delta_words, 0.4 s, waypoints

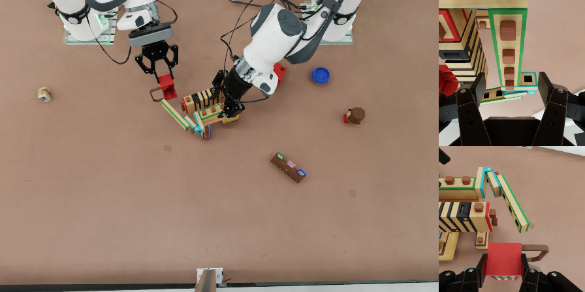R -165 840 518, 22 78 -58, -94 1 -34, 45. L 4 833 410, -46 87 -19, 37 0 -93, 66. Camera 1050, 1 95 32, 100 -2 0

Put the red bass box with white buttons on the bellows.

R right 13 up 5 near 11 tipnear 1 ccw 1 close 41 L close 1
